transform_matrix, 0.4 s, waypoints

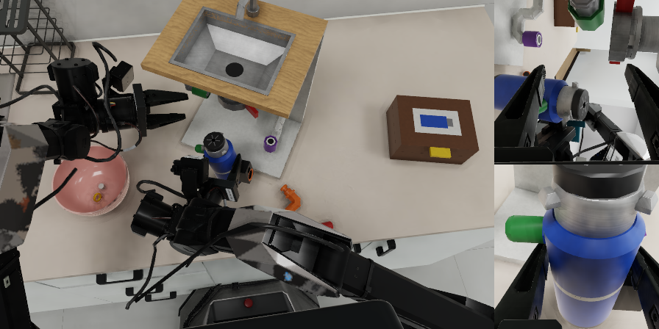R 373 24 98, 89 -42 -17, -38 -90 22, 56. L 450 93 174, 13 -97 -21, -1 -21 98, 58. Camera 54 20 763, 41 -6 -91, -14 -99 0
right matrix: 0.247 -0.380 0.891 0.373 0.127 -0.899 -0.419 0.024 0.961 0.217 -0.174 0.098; gripper: 0.056
left matrix: 0.991 -0.009 0.132 0.450 0.127 -0.210 -0.969 0.093 0.037 0.978 -0.207 0.174; gripper: 0.058

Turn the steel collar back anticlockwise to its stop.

right matrix: 0.140 -0.436 0.889 0.411 -0.046 -0.900 -0.434 0.013 0.989 0.020 -0.146 0.097; gripper: 0.044
left matrix: 0.983 -0.080 0.166 0.473 0.159 -0.097 -0.983 0.099 0.094 0.992 -0.083 0.186
